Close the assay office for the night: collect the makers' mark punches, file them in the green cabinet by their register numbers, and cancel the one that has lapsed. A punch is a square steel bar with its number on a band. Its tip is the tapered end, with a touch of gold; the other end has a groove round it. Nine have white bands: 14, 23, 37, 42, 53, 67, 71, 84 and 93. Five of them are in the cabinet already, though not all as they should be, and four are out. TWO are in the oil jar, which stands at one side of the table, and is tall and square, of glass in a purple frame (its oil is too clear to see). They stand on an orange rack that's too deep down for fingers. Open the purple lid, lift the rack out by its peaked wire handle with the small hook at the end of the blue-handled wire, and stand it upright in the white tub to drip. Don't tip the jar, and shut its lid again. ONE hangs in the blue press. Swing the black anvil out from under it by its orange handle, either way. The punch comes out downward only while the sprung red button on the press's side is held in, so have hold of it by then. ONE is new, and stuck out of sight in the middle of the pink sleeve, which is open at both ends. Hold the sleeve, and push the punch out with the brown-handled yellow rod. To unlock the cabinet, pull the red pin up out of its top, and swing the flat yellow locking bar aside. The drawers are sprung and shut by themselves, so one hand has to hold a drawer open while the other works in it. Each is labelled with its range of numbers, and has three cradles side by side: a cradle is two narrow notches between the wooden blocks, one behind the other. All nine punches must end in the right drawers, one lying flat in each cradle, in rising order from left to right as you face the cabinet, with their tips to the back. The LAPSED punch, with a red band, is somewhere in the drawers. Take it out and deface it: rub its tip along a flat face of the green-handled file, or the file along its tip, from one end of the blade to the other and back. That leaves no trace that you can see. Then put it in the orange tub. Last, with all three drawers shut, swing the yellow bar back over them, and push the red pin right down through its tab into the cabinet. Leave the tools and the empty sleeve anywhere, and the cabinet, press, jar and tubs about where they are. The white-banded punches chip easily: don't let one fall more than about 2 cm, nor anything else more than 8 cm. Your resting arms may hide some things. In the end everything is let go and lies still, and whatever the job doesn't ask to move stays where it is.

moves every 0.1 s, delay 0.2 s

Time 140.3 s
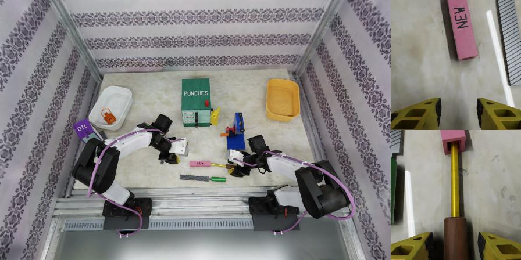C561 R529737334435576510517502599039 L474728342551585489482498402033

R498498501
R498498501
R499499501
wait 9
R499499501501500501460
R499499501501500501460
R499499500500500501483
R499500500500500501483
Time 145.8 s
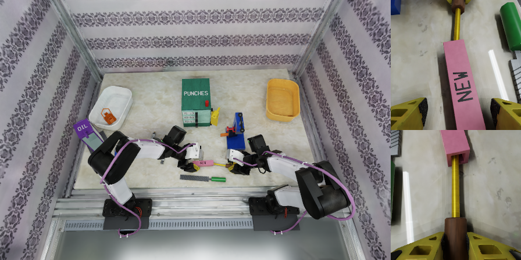C561 R529737334435575511517500598018 L496736338573567489487499401057

hold
hold
hold
hold
hold
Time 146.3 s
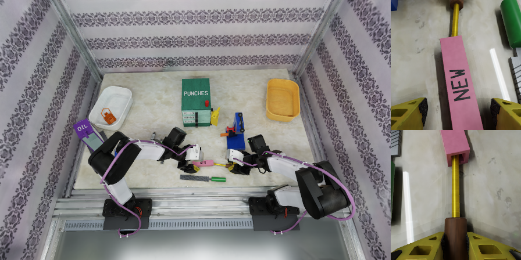C561 R529737334435575511517500598018 L496737338573568490487500401057

L500500499499500500460
L500500499499500500460
L500500499499500500462
L500500498499501500478
L500500498499501500479
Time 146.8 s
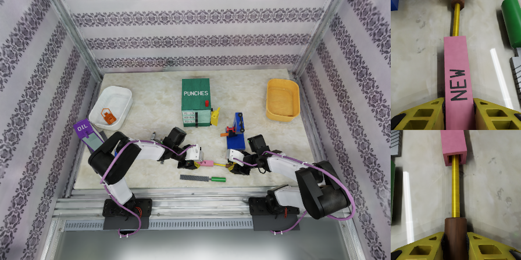C561 R529737334435575511517501598018 L496737338573568491488500401023

L500500498499501500479
hold
L500497500498503500490
L500494503498505499490
L500496505498505499490
L500500505499504500490
L500500505
L500499504
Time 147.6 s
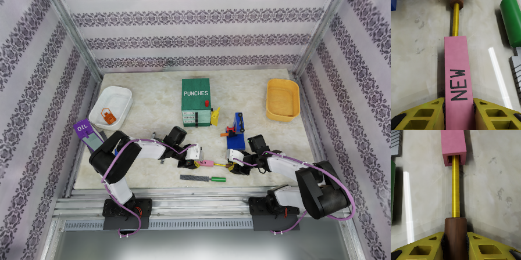C561 R529737334435575511517501598018 L496737338572568488485499401022

L500499504
L500499504
L500499504
L500499504
L500499503
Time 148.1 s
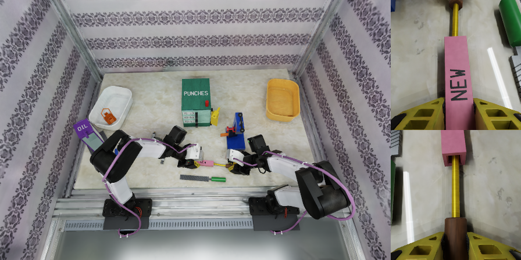C561 R529737334435575511517501598018 L496737339572568487484499401022

L500499503
L500499503
L500499503
L500499502
L500499502
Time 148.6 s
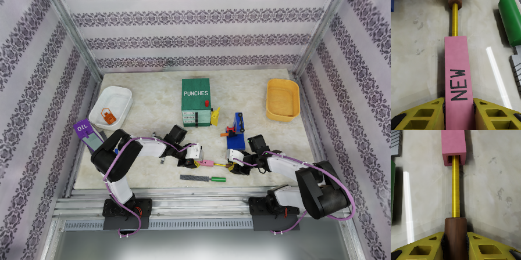C561 R529737334435575511517501598018 L496737339572568486483498402022

L500499502
L500499502
L500499502
L501499502
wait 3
L506500498500502499490
L511501495500505500490
L515501496500506500490
L516501497501505500490
L519501499502503500490
